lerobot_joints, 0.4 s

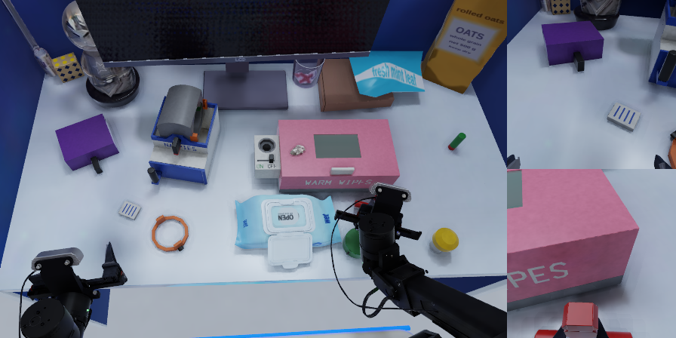R joints 22 72 16 25 34 21, 323 -289 62, 84 -29 -46, -33 -94 -1, 16. L joints 4 2 5 -20 -1 -5, 231 314 103, 95 5 -32, 8 -99 7, 88. Camera 7 20 851, 46 -5 -89, -6 -100 2
{"right_j1.pos": 21.8, "right_j2.pos": 72.3, "right_j3.pos": 16.3, "right_j4.pos": 24.7, "right_j5.pos": 34.4, "right_j6.pos": 20.7, "right_grip.pos": 18, "left_j1.pos": 3.8, "left_j2.pos": 1.9, "left_j3.pos": 4.5, "left_j4.pos": -19.7, "left_j5.pos": -1.3, "left_j6.pos": -4.8, "left_grip.pos": 100}

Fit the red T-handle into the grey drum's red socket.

{"right_j1.pos": 17.2, "right_j2.pos": 66.1, "right_j3.pos": 25.6, "right_j4.pos": 1.1, "right_j5.pos": 28.9, "right_j6.pos": 26.5, "right_grip.pos": 0, "left_j1.pos": 3.8, "left_j2.pos": 1.9, "left_j3.pos": 4.5, "left_j4.pos": -19.7, "left_j5.pos": -1.3, "left_j6.pos": -4.8, "left_grip.pos": 100}
